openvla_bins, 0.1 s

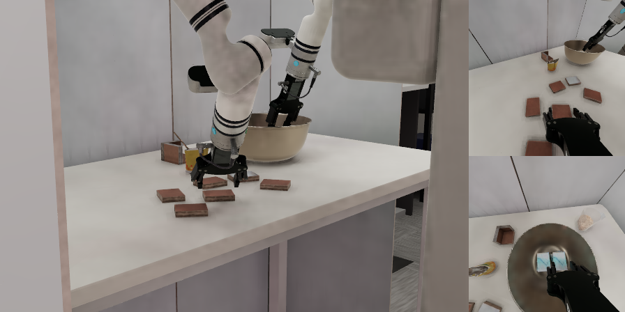R 109 -76 1541, -26 83 49, 77 -13 63, 46. L -29 44 1178, -13 55 83, 98 -3 17, 63. Camera 326, 0 -98 -21

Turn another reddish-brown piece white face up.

128 128 128 128 128 128 184 128 131 129 128 128 128 255
